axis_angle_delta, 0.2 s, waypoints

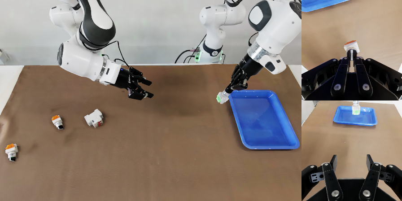R 536 -9 253, -5 82 -57, 100 7 2, 62. L 533 313 247, 5 -28 -96, 97 -22 12, 9. Camera 1052 -30 880, -59 3 -80, 3 100 2

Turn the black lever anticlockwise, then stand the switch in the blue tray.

right position: 0.1 -0.4 -0.1; rotation: -0.34 0.91 -0.25 0.9; gripper: 6.2
left position: -0.2 5.0 -1.2; rotation: 0.91 0.19 -0.37 5.4; gripper: 0.0
